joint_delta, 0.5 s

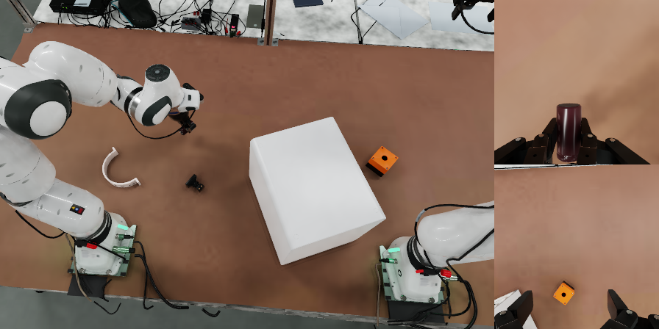R joints 5 -3 -4 -84 -2 85 2, 541 -526 535, 9 -2 -100, -2 -100 2, 89. L joints -17 7 -12 -148 5 162 6, 419 297 78, 11 -7 -99, -63 -78 -1, 30. Camera -229 21 1134, 43 3 -90, 8 -100 1

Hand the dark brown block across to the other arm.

R500500500500500500500501 L507489491490475503513470
